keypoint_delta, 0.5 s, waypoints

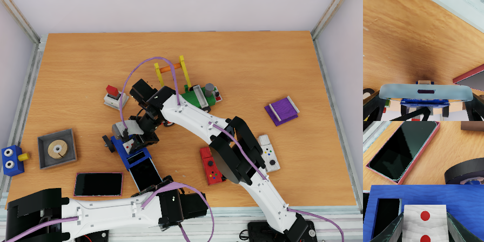R -159 802 260, -60 66 -45, -51 11 85, 36. L -79 790 122, -25 87 42, -87 -1 -49, 76. Camera 863, 1 92 40, 100 -1 0

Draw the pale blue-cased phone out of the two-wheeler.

R502503496491511520495499513 L500525507514511483504510483
